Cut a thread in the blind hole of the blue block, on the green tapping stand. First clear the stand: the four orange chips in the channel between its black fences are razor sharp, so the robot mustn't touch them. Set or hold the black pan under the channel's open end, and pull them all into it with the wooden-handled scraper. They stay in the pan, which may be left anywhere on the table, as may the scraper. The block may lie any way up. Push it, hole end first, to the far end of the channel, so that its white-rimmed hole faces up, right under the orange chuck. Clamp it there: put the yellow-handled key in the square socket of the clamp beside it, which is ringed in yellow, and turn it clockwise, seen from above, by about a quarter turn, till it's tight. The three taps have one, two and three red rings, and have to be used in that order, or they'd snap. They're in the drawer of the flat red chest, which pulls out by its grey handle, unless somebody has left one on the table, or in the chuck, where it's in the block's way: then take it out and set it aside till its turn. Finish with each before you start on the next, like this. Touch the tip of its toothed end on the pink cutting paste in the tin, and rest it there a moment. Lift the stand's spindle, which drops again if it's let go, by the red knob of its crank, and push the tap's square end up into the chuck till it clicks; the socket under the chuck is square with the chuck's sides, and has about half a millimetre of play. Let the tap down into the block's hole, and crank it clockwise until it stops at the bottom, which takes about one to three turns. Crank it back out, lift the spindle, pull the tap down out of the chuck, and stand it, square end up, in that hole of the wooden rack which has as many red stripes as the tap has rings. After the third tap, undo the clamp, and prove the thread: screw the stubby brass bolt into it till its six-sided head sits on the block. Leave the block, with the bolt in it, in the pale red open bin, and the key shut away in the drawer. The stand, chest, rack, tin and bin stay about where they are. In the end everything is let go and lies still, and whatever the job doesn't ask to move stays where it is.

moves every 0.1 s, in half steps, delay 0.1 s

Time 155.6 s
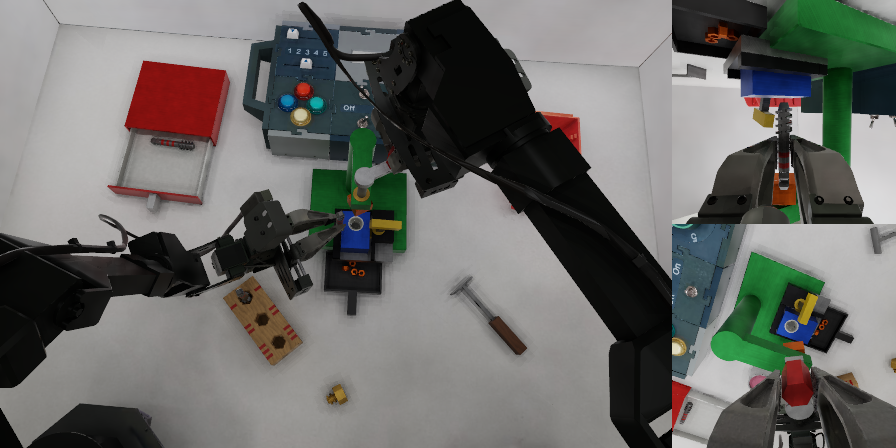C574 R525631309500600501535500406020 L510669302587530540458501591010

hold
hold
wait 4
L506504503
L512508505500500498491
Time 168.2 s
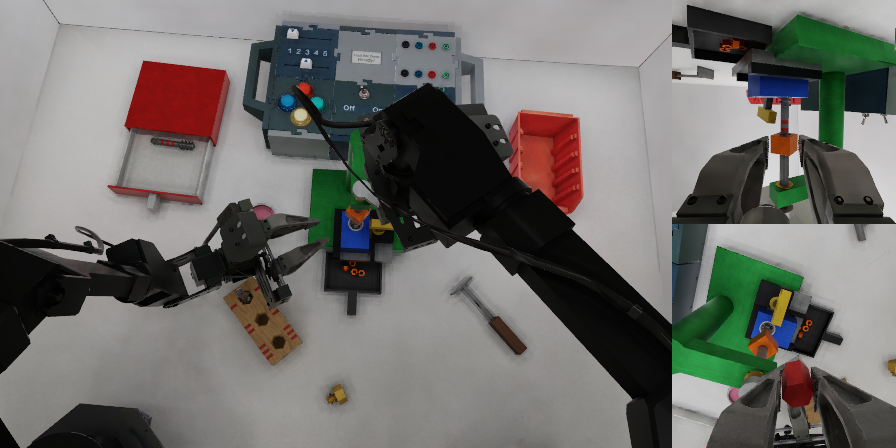C574 R522641297502600501530500405020 L504669298588528539459501591026

R417510463498492504490
R439510487494494500490
R442510507494492500490
R462510531494494500490
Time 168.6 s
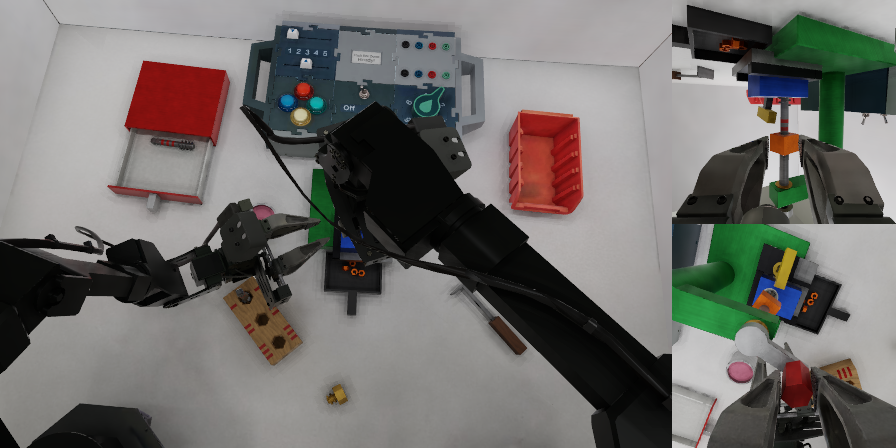C574 R512642296501600503532503405020 L504669298588528539459501591026

R480510552494496500490
R491508541
R514508551
R531508564
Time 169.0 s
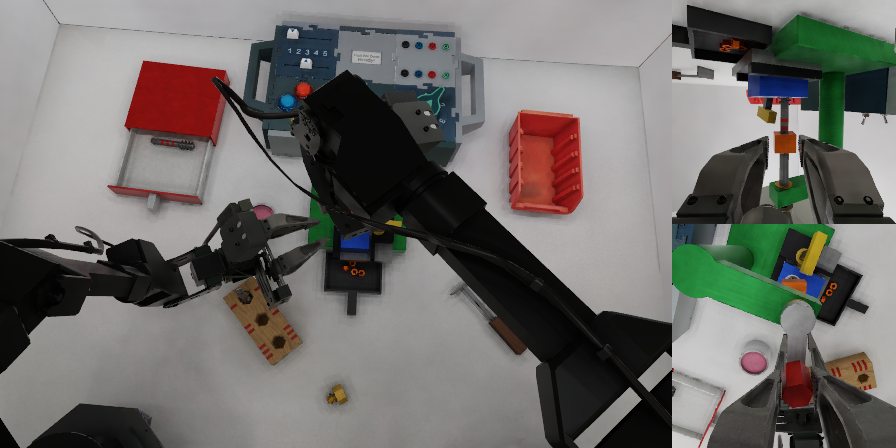C574 R507642302500600502535502406020 L504669298588528539459501591026

R537508563
R556508568
R570510571498506498490
R562508551496506498490
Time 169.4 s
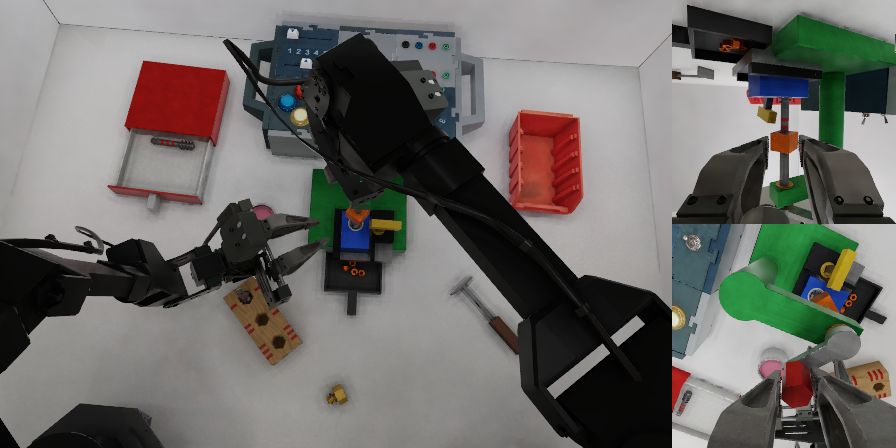C574 R513642314500600501535501406020 L504669298588528539459501591026

R549508534
R547506536
R560506527
R570508516504508500490
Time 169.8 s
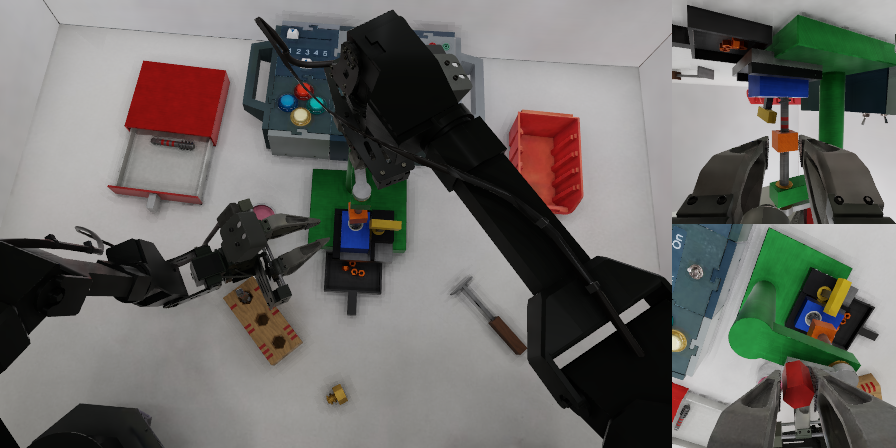C574 R516642315500600498538498407020 L504669298588528539459501591026

R565508491506508500490
R554510468504508500490
R532508447504506498490
R508510427
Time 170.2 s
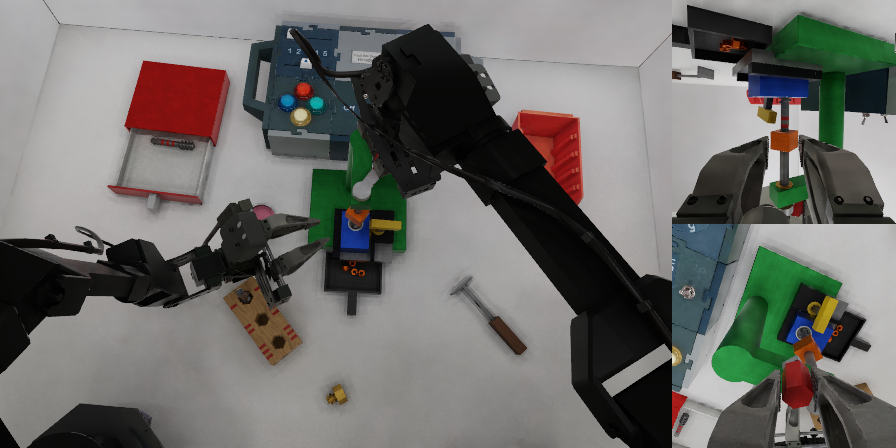C574 R523643312500600500535500406020 L504669298588528539459501591026

R493512434
R470510428
R451510416496496500490
R445508420496494502490
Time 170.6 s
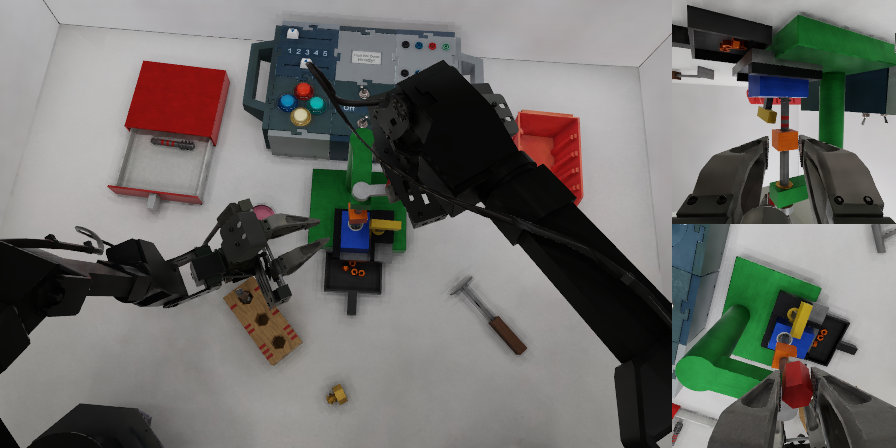C574 R526643303502600502530501405019 L504669298588528539459501591026

R427510422496490502490
R413510423496490504490
R425510438496490504490
R439508465498492504490
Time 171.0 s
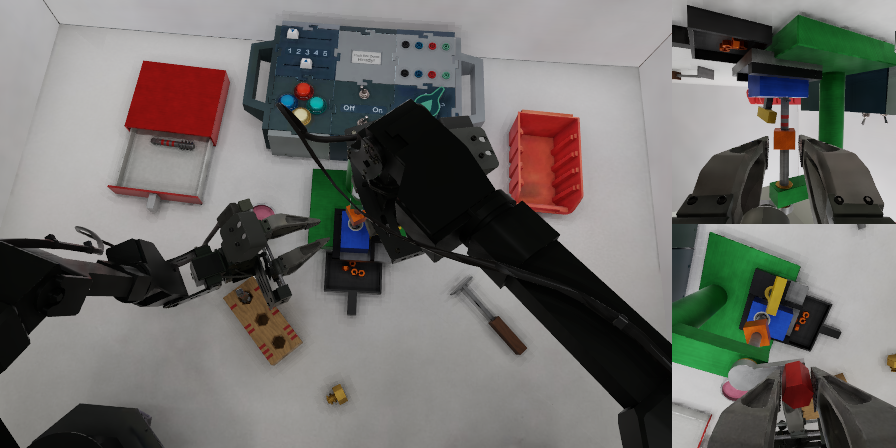C574 R519643295501600502532502405019 L504669298588528539459501591026

R460508481494496500490
R454508496494494500490
R456508508494496500490
R465506511496496500490
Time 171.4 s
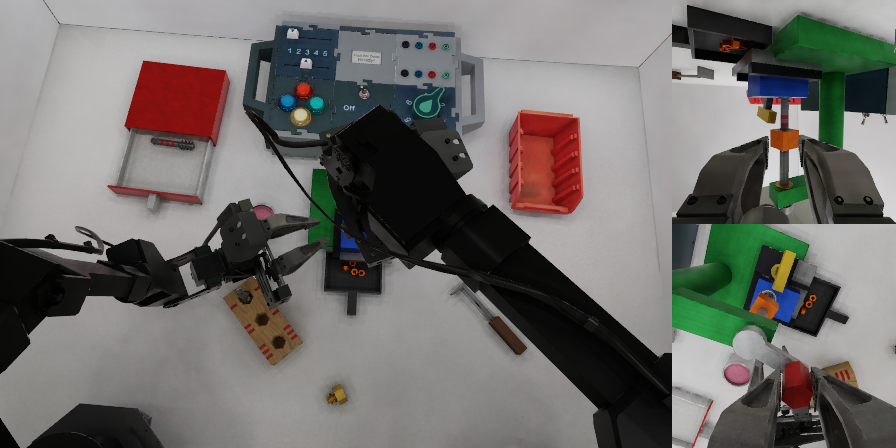C574 R513643295500600502533502406019 L504669298587528539459501591026

R475506514
R481508514
R483506515
R485506517
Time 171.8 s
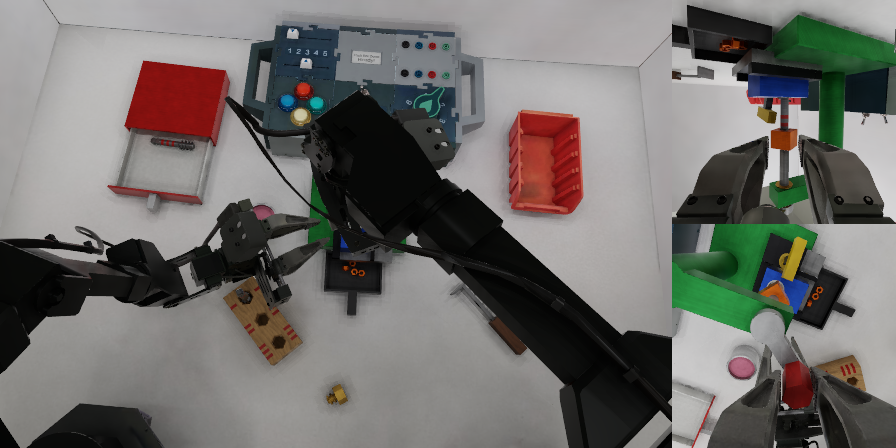C574 R509643297501600500534500406019 L504669298587528539459501591026

R488506519
R488506521
R488508521
R490506519
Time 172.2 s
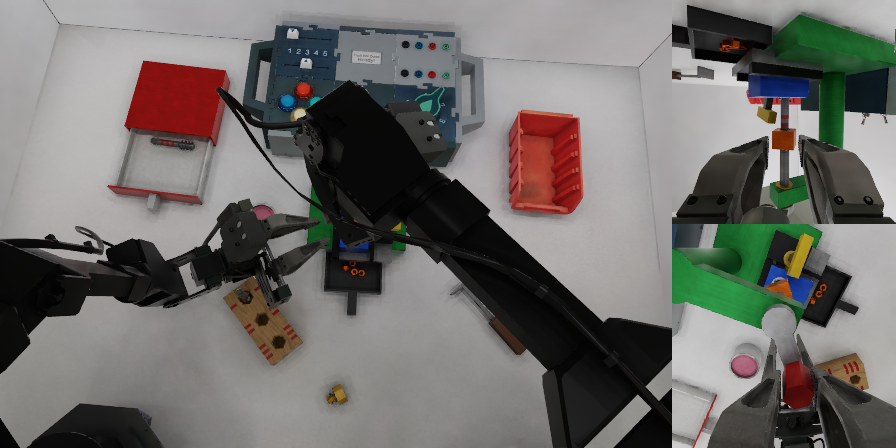C574 R508643299501600499534499406019 L504669298587528539459501591026

R495506516
R499506514
R501506514
R501506514
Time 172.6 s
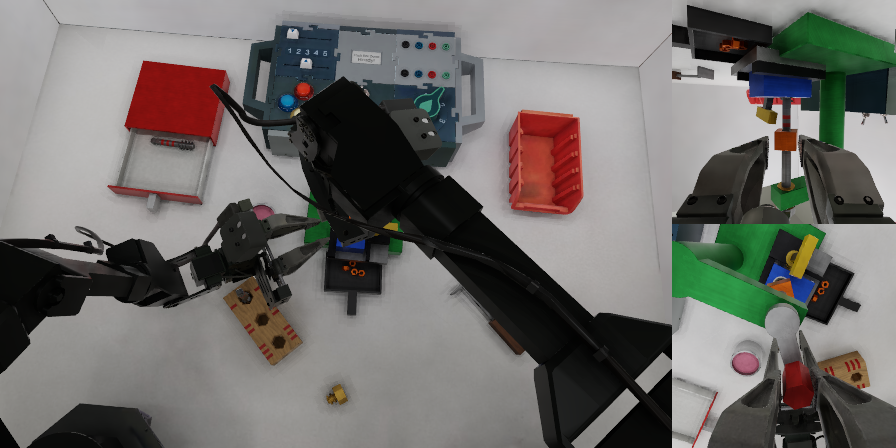C574 R507643299501600499535499406019 L504669298587528539459501591026

R501506514
R501506516
R501508514
R501508514
R501506514
R501508514
R528508502
R555508489
R563508489
R584506499498506498490
R603508510498508496490
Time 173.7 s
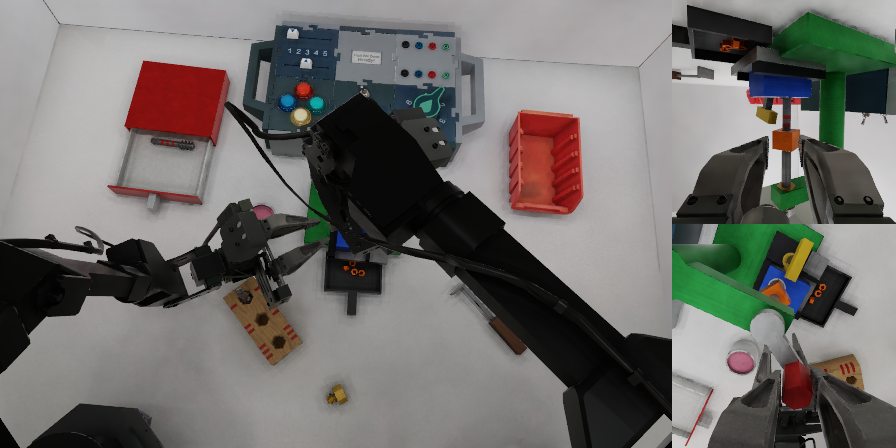C574 R509643297499600501538502407019 L504669298587528539459501591026

R600508518498510496490
R603508536500510496490
R600506550502510498490
R575508554504506500490
